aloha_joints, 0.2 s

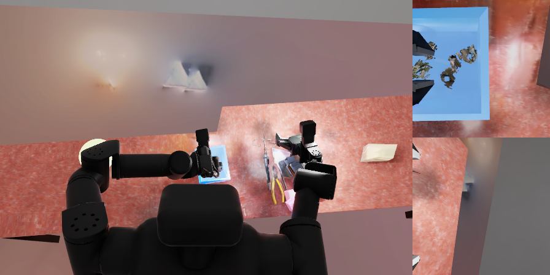R joints 7 -10 -15 -114 8 44 36, 470 -329 139, 80 21 -57, 27 -96 2, 107. L joints -52 25 -96 -99 132 -4 64, 324 -40 46, 12 -19 -97, 16 -96 21, 33. Camera 1 -10 1259, 35 0 -94, 4 -100 1
[-0.913, 0.442, -1.676, -1.736, 2.308, -0.069, 1.125, 0.31, 0.124, -0.167, -0.268, -1.993, 0.140, 0.775, 0.626, 1.00]

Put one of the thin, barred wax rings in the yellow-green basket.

[-0.913, 0.442, -1.676, -1.735, 2.308, -0.068, 1.125, 0.32, 0.124, -0.167, -0.268, -1.993, 0.140, 0.775, 0.626, 1.00]
